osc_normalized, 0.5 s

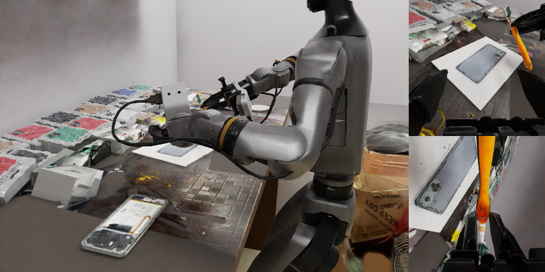R 307 -41 94, 73 54 -42, 17 45 88, 15. L 287 140 96, 53 -80 -28, -80 -58 14, 82. Camera -87 790 339, 41 -85 -33, -90 -43 1

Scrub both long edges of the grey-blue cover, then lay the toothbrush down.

[0.046, 0.151, 0.006, 0.104, -0.063, -0.076, 1.00, 0.032, -0.044, -0.023, -0.030, -0.027, -0.051, -1.00]
